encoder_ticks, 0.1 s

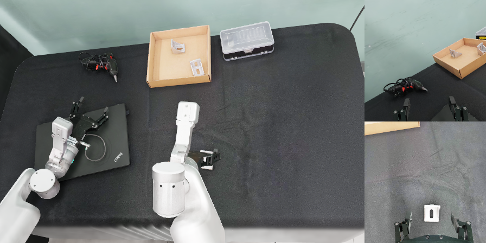R joints 4 -8 -26 -112 55 63 -79, 427 -88 98, 59 -8 -81, -15 -99 -1, 69. L joints -11 35 27 -80 -14 -7 1, 579 232 103, 95 -30 -13, -33 -88 -33, 70. Camera 136 -222 873, 43 21 -88, 4 -98 -21
2094,1960,1754,772,2676,2762,1144,69,1922,2446,2355,1133,1885,1970,2059,70

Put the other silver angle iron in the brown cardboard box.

2075,1943,1761,761,2659,2778,1142,70,1922,2446,2355,1133,1885,1970,2059,70
